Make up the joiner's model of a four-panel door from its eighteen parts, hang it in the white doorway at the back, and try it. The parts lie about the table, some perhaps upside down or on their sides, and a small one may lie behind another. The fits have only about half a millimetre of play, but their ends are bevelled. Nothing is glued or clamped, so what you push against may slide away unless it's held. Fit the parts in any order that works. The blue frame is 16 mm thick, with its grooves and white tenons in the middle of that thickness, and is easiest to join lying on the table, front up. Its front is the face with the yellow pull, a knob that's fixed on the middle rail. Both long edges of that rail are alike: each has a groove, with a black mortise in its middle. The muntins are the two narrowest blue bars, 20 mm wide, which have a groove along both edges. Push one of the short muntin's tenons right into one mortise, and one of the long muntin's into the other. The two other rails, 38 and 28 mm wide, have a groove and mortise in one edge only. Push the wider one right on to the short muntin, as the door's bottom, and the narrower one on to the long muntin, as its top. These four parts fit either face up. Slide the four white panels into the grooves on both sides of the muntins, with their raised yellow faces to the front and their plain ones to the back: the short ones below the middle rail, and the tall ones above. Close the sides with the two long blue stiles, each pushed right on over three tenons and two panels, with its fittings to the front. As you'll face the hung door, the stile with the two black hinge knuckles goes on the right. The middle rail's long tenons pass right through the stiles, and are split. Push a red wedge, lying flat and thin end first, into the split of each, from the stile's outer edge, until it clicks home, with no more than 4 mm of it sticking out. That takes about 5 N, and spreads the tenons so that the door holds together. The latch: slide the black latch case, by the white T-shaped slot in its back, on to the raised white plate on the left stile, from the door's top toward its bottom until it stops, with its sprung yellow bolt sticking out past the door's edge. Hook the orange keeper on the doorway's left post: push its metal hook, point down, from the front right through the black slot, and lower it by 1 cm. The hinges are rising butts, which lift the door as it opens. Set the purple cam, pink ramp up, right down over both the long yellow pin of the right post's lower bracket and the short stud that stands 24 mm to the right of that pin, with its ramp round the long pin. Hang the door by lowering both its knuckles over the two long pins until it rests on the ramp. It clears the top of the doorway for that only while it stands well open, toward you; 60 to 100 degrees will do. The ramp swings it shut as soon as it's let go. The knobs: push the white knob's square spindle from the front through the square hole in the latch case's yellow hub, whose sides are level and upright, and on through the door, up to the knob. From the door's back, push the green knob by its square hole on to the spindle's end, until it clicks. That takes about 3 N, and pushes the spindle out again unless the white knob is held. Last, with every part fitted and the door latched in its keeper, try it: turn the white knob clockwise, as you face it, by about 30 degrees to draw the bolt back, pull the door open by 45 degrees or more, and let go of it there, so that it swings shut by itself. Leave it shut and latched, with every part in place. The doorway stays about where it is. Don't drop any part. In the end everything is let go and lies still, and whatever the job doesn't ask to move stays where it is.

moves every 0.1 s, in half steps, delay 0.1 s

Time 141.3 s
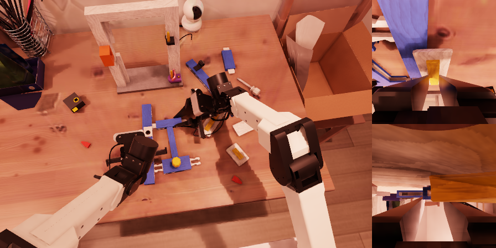C566 R491685333414550486515499401028 L463682310486575565402498481016

R504514503499502494490 L514494504502504495500
R504514503500502496490 L514494504
R504514503 L514496504
R504514503 L514496504
R504514503 L514494504
R504514503 L513496502
R504514503 L513494502
R504514503 L514492504
R504514503500504496490 L514492504
R504514503500504496490 L514492504
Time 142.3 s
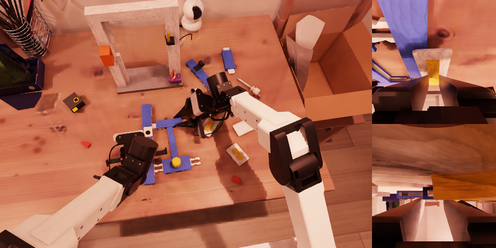C566 R491685333414550486516499401028 L463682310487575564402498482016

R504514503500504496490 L514494504
R504514503499502494490 L512494505
R504514503499502494490 L512494505
R504514503499502494490 L512494505
R504514503 L512494505
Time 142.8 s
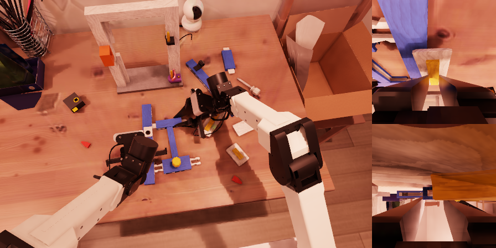C566 R491685333415550486516499401028 L463682310487576564402498482016

R504514503 L512494505
R504514503 L512494505503502496490
R504514503 L512494505
R504514503 L512494505
R504514503 L512494505
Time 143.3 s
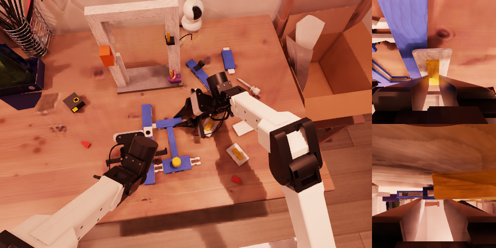C566 R491685333415550486516499401028 L463682310487576564402498482015

R504514503 L512494505
R504514503 L512494505
R504514503 L512494505
R504514503 L512494505
R504514503 L512494505
R504514503 L512494505
R504514503 L512494505
R504514503 L512494505
R504514503 L512494505
R505514502 L516492505503504496490
R504514500 L522492507501508497490
R504514500 L526492507501510497490
R504514500500504496490 L531492507502512499490
R504514500499504494490 L536492508503512496490
R504514500497502495490 L539492509503514496490
R503514501497502495490 L543492509503514494490
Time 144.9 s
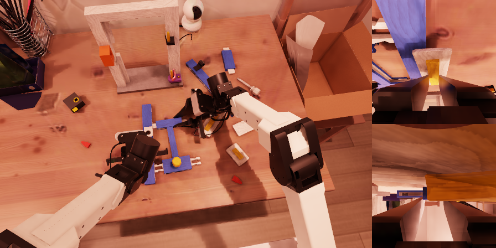C566 R491685333414550486515499401028 L463681310485576563402495483015

R502514499 L548492509503512492490
R502514499 L550492510503512489490
R502514499 L556494511502512487490
R500514500 L556494511504512486490
R499514498 L553492511505512484490
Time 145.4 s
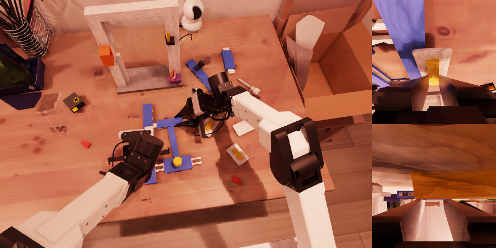C566 R492685333415550486515499401027 L464681310482576562402491483015

R498514496 L552494509505512484490
R498514496 L552494509505514484490
R498514496 L552494509505514484490
R498514496 L552494509505514484490
R498514496 L550494510505514484490
R498514496 L552494509505514484490
R498514496 L555492510504514482490
R498514496 L559492509504514482490
R498514496 L562492510504514482490
R498514496 L565492511505516479490
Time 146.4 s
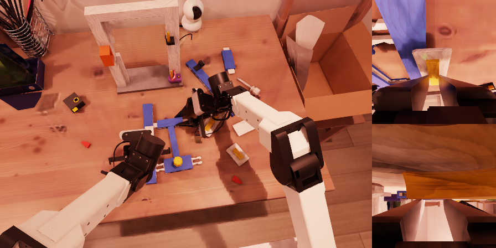C566 R492685333415550486515499401027 L464681310481576562402491482015

R498514496 L569492511505516479490
R496514497 L572492512504516478490
R496514497 L575492513504518478490
R495514496 L576492512506518477490
R495514494 L578492511505518475490
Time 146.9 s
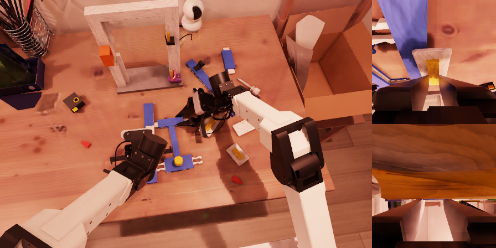C566 R493685334414550487515499401027 L465681311481576562402490481015

R493514495 L581490512505520475490
R493514495 L585490512505520475490
R492514493 L588490512504522473490
R492514493 L590490512506522472490
R491514491 L592490512505522470490
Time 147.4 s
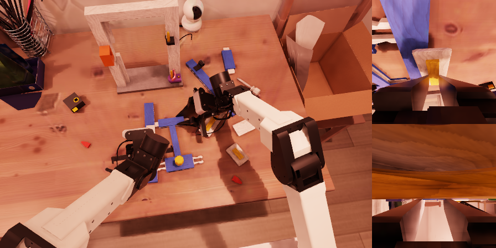C566 R493685334414550487514499401027 L465681311480576562402490480015

R489514492 L597490512505522470490
R489514492 L599490511505524470490
R488514490 L599490511506526468490
R487514489 L601490512506526468490
R487514489 L606490512505526466490
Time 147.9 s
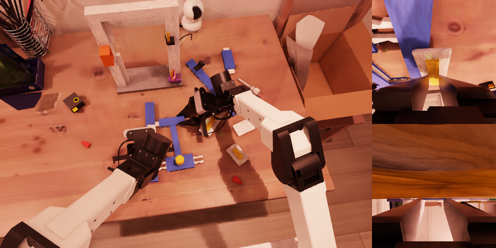C566 R494685335414550487514499401027 L466681312479575562403490479015

R487514489 L500500500500500500490
R485514488 L500500500
R485514488 L505498502
R485514488 L506496503
R485514488 L506496503
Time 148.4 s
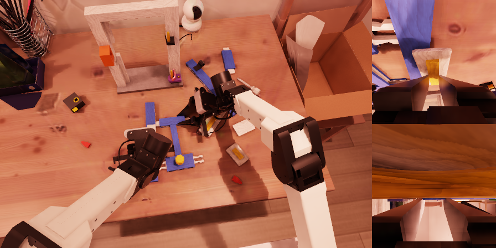C566 R494685335414550488514499401027 L466681311479576562403490479015

R485514488 L507496505
R485514488 L510496506
R485514488 L514494506503504496490
R485514488 L517494507503504494490
R485514488 L522494507503506494490
R485514488 L527492508504506491490
R485514488 L530492509504508491490
R485514488 L534492509505508488490
R485514488 L537492510505510488490
R485514488 L541492510504510486490
R485514488 L546490510506512486490
R485514488 L549490511505512484490
R485514488 L500500500500500500490
R485514488
R485514488 L501498502
R485514488
R485514488
R485514488 L505498502
R485514488 L510496502501502497490
R485514488 L513496502502504495490
R485514488 L518496504502504495490
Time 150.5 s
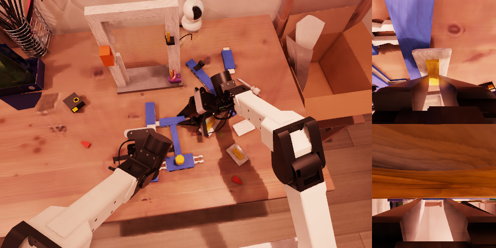C566 R494685335414550488514499401027 L466681311479576561403489479015

R485514488 L521496505503506494490
R485514488 L523494506503506492490
R485514488 L528494506503506492490
R485514488 L531494507503508489490
R485514488 L533494507503508489490
R485514488 L538492507502510487490
R485514488 L540492508504510486490
R485514488 L545492508503512485490
R485514488 L548492509505512484490
R485514488 L552490509505514484490
R485514488 L500500500500500500490
R485514488
R485514488 L501498502
R485514488
R485514488
R485514488 L496498502
R485514488 L492498502
R485514488 L494498501
R485514488 L495498503
R485514488 L498494505504506491490
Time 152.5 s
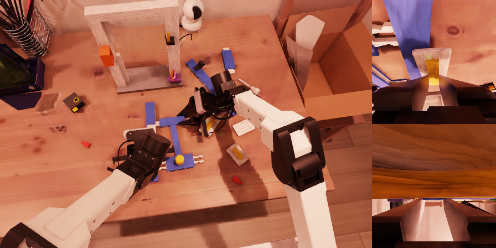C566 R494685335414550488514499401027 L466681311480576561402490480015

R485514488 L503492505508514480490
R485514488 L504494507508510485490
R485514488 L505496509505506493490
R485514488 L506494511505502497490
R485514488 L506494511
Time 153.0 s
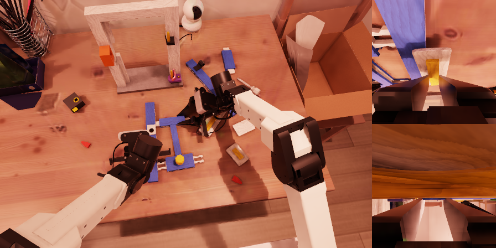C566 R494685335414550488514499401027 L465682310488577563401497485015

R485514488 L506494511
R485514488 L506494511
R485514488 L506494511
R485514488 L506494511
R485514488 L506494511
R485514488 L506494511
R485514488 L507496510505502497509
R485514488 L509498509
R485514488 L509498509
R485514488 L509498509
R485514488 L509498509
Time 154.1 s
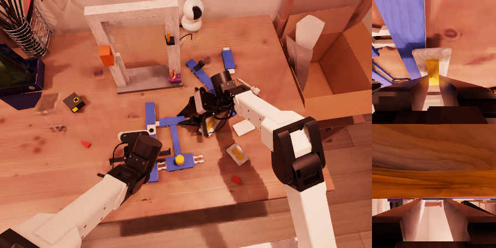C566 R494685335414550488514499401027 L466682310488576563401497485016

R485514488 L509498509
R485514488 L509498509
R485514488 L509498509
R485514488 L509498509
R485514488 L509498509
R485514488 L509498509
R485514488 L509498509
R485514488 L509494509
R485514488 L509490509
R485512488 L509492509
R485514488 L509492509
R485514488 L509492509
R485514488 L509492509
R485514488 L509492509
R485514488 L509492509
R485514488 L509492509
R485514488 L509492509
R485514488 L509492509
R485514488 L509490509
R485514488 L509490509
R485514488 L509490509
R485514488 L509490509
R485514488 L506490508
R485514488 L507490510
R485514488 L506492508
R485514488 L506492508
R485514488 L506492508
R485514488 L506492508504502498490
R485514488 L506490508
R485514488 L506490508
R485514488 L506492508
R485514488 L508492507
R485514488 L506492508
R485514488 L506492508
R485514488 L506492508
R485514488 L506492508
R485514488 L506492508
R485514488 L506492508
R485514488 L506492508
R485514488 L506492508
R485514485 L512490510
R486514482495498496490 L516490509503504496490
